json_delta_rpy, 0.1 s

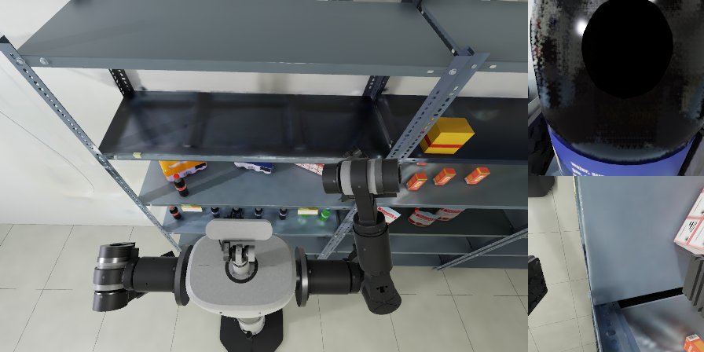R 413 -417 536, 28 2 -96, 96 -2 28, 80. L 531 99 74, 99 -12 -7, -12 -99 0, 47. Camera -181 -48 1503, 57 -1 -82, 1 -100 2

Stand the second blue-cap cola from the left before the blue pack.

{"left": {"position": {"x": 0.0, "y": -1.6, "z": 6.8}, "grip": 0.39}}
